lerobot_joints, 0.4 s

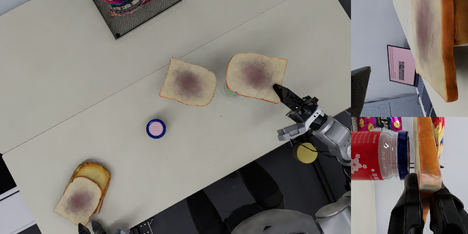R joints -2 -50 -15 -32 -28 -5 26, 324 -178 249, 91 41 -3, 4 -1 100, 3. L joints 13 44 42 40 61 -48 13, 213 445 60, 96 18 -23, -23 -5 -97, 83. Camera 339 91 986, 5 -2 -100, -45 -90 0
{"right_j1.pos": -1.8, "right_j2.pos": -49.7, "right_j3.pos": -15.4, "right_j4.pos": -32.3, "right_j5.pos": -27.8, "right_j6.pos": -4.8, "right_j7.pos": 25.6, "right_grip.pos": 4, "left_j1.pos": 12.9, "left_j2.pos": 44.3, "left_j3.pos": 42.2, "left_j4.pos": 39.9, "left_j5.pos": 60.5, "left_j6.pos": -48.5, "left_j7.pos": 12.9, "left_grip.pos": 100}

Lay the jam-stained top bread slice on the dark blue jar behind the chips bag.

{"right_j1.pos": -1.6, "right_j2.pos": -49.0, "right_j3.pos": -14.0, "right_j4.pos": -30.5, "right_j5.pos": -30.6, "right_j6.pos": -6.3, "right_j7.pos": 22.5, "right_grip.pos": 0, "left_j1.pos": 9.3, "left_j2.pos": 45.7, "left_j3.pos": 40.9, "left_j4.pos": 43.3, "left_j5.pos": 61.3, "left_j6.pos": -47.1, "left_j7.pos": 12.4, "left_grip.pos": 100}
